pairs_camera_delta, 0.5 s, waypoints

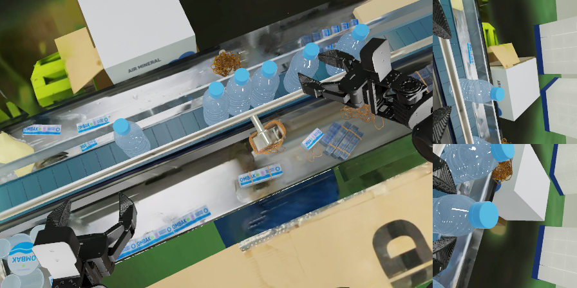R 213 -182 876, -61 -42 67, 70 -69 20, 61. L -227 91 707, -12 -65 75, 99 -14 4, 90. Camera 989, 0 -27 -96

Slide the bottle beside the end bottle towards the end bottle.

R: position x=+10 y=-2 z=+1 rotation rx=-0.2 ry=+0.8 rz=+2.0 grip=-17 | L: position x=+0 y=+0 z=+0 rotation rx=+0.0 ry=-0.1 rz=+0.0 grip=-1
